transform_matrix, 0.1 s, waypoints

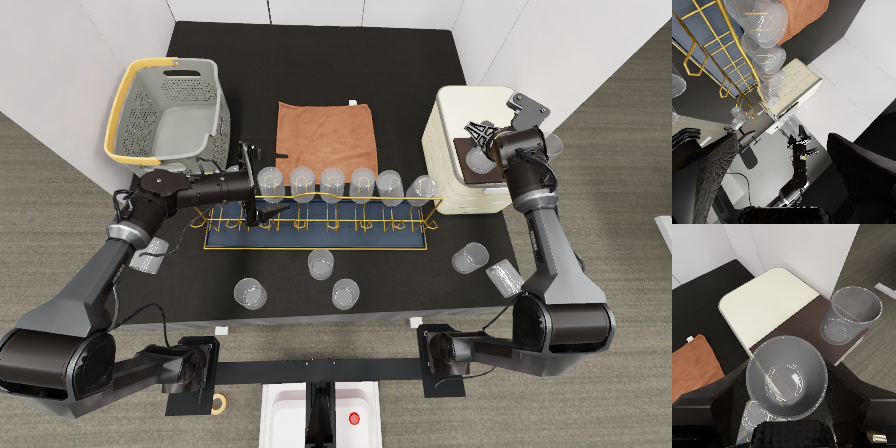R 411 -403 324, 60 -38 -70, -62 -78 -10, 66. L 333 72 311, 34 -84 -42, 75 -2 66, 97. Camera 0 0 850, 40 -6 -92, -5 -100 4
right matrix: 0.513 -0.616 0.598 0.411 -0.492 -0.782 -0.383 -0.403 0.703 -0.097 -0.704 0.324; gripper: 0.066
left matrix: 0.562 0.752 0.345 0.333 0.543 -0.022 -0.839 0.072 -0.623 0.659 -0.421 0.311; gripper: 0.097

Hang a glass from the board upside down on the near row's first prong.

right matrix: 0.503 -0.604 0.619 0.403 -0.578 -0.767 -0.279 -0.366 0.643 -0.217 -0.735 0.337; gripper: 0.056
left matrix: 0.560 0.751 0.351 0.333 0.548 -0.018 -0.836 0.072 -0.621 0.661 -0.422 0.311; gripper: 0.098
